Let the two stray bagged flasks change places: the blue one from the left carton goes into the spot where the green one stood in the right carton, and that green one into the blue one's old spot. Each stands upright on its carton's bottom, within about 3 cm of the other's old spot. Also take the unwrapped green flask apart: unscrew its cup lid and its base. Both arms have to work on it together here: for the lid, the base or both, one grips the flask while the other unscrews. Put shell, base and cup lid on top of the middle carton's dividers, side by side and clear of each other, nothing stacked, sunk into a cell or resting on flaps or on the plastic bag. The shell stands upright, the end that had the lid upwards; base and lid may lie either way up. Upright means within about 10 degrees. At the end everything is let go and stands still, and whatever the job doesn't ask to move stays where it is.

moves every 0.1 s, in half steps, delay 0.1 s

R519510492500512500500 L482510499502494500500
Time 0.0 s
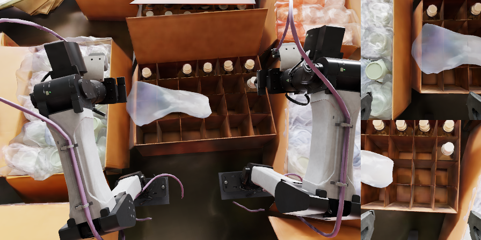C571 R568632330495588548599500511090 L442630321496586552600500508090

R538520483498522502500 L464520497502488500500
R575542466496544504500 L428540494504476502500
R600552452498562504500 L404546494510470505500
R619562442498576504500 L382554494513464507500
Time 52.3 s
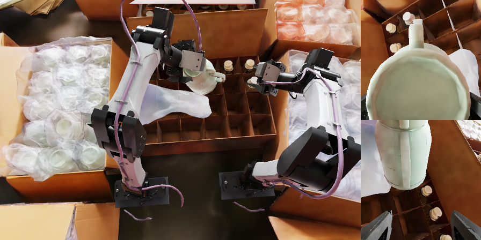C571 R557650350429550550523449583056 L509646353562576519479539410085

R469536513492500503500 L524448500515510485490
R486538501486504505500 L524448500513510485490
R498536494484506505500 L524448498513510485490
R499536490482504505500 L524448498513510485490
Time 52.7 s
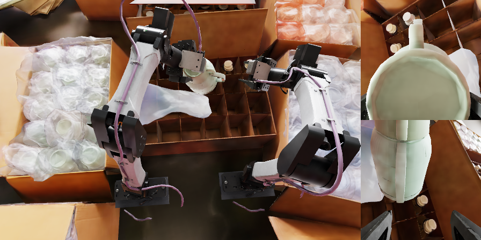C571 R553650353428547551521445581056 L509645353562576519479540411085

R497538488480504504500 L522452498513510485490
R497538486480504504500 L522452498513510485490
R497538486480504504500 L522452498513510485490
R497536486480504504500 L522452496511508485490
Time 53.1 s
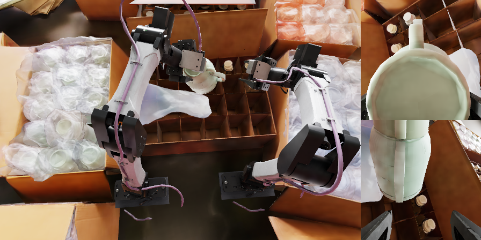C571 R554650353428547551521445581056 L509645353562576519479540411085

R497536484480504504500 L524452496511508485490
R497538484480504504500 L522452498511508487490
R497538484480504504500 L520454498511508487490
R497538484480504504500 L520456498511506487490
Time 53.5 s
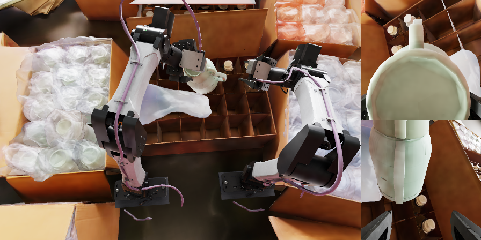C571 R554650353428547551522445581056 L510644353563575519479541411085

R497538484480504504500 L518462495509506489490
R497538484480504504500 L518464495509506489490
R497532486482504503500 L518462495509506489490
R499522490486502501500 L518462495509506489490
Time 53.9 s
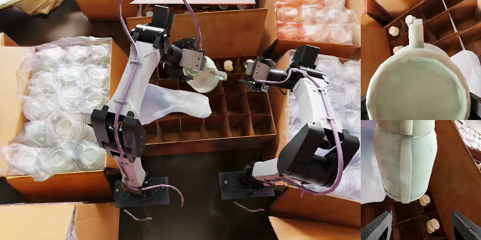C571 R553653352428548549523450583056 L510644353564575519479541411085

R498514494492502499500 L518464495509506489490
R500510496494502500500 L518464495509506489490
R500508496 L518464495509506489490
R500508496 L518464495509506489490
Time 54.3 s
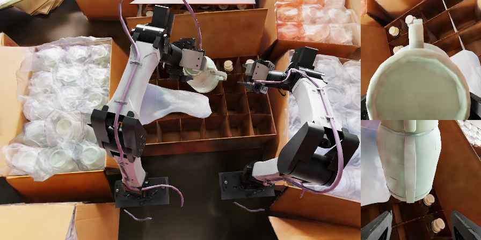C571 R553654352427548549524451584056 L510644353564574519479541411085

R500508496 L518464495509506489490
R500508496 L516464497509506489490
R500506496 L512466499509504491490
R500506498 L506470498508502495490
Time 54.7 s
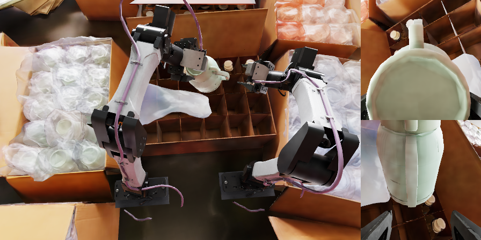C571 R553654352427549549524452584056 L512643353567572518478542412085

R500506498 L502474500508502497490
R500506498 L502476500508502497490
R500504498 L502476500508500497490
R500504498 L500478498506500498490
R500504498 L500478498506500498490
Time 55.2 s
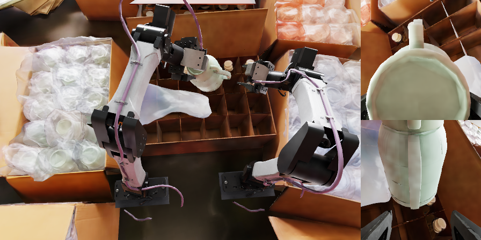C571 R553654352427549549524452584056 L512642353567572519478543413085

R500504498 L500478498506500498490
R500504498 L500478498506500498490
R488516505496500498500 L500478498506500498490
R475528512494500500500 L500478498506500498490
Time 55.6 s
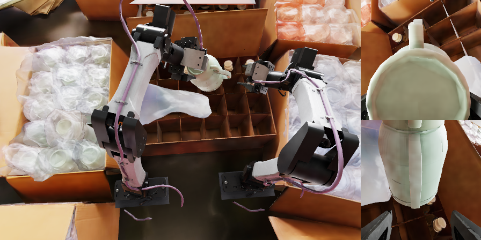C571 R553655352428549548524453585056 L512642353567572519478543413085

R462542521494498500500 L500478498506500498490
R459548531496500500500 L500480498506500498490
R463544537 L498482498
R465536539502504498500 L498484498
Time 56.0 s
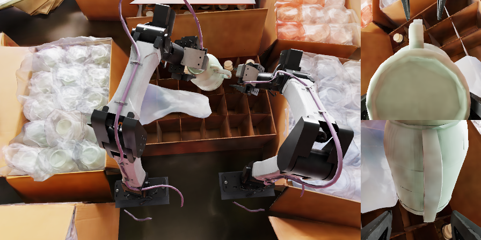C571 R545663353426552543522458588056 L512641353567571519478544413085

R471522540504504498500 L498488498
R475516540506504498500 L498490498
R487508531506504498500 L498490498
R496502522506504500500 L498490498
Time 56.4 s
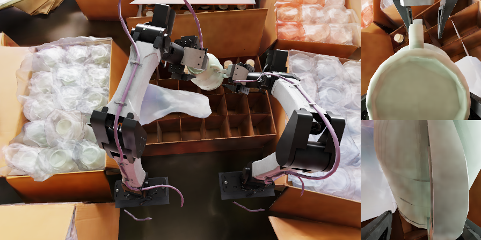C571 R540667357427552543522458588056 L512641353568571520478545413085

R503498514506504500460 L498490498
R503498510506502500460 L498490498
R503498508504502498463 L498492498
R500500502500502500483 L500490506
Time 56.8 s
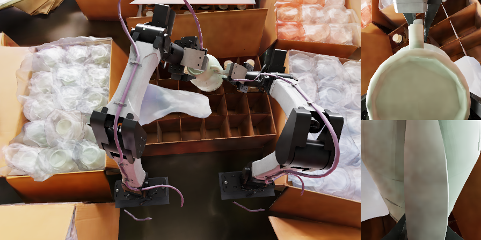C571 R540667359427551546523456587014 L512641352567572519478544413085

R500502500500500500488 L500492506
R500502500500500500488 L500492506
R500502500498502500488 L500490506
L500492506
L500492506
L500492506
L500492506
L500492506
L500492506
L500492504500490494490
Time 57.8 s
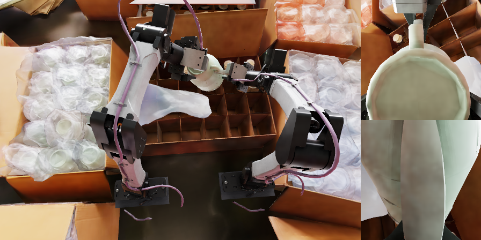C571 R540666359427551546524455586014 L512640352567571519478544413085

R500504498 L502494504497482490490
R502504498 L502494502492464481490
R504504496 L502494504484446473490
R504504498 L503492508477428462490
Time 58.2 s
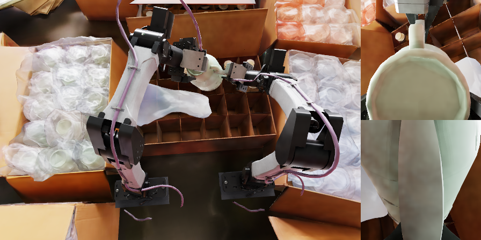C571 R539666359427551546522455586014 L511641350568569525488544411085

R508504499 L507490515472414456490
R510504501 L508490521468404449490
R512502503 L508490525468400449490
R510502505 L508492525470400449490
